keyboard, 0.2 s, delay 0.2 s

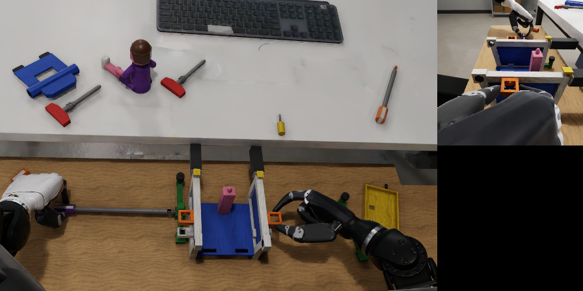R 210 740 381, -94 34 -7, -7 0 100, 23, tips -22 92 167, -23 137 174, -27 102 120, -46 104 116, -64 103 111. L -163 820 414, 34 94 8, -7 -6 100, 16, tips -5 95 163, -4 135 173, 7 99 121, 26 105 118, 44 109 116. Camera 713, 12 81 58, 99 -14 0

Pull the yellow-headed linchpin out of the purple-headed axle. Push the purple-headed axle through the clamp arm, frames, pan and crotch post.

R> x23 L> x16
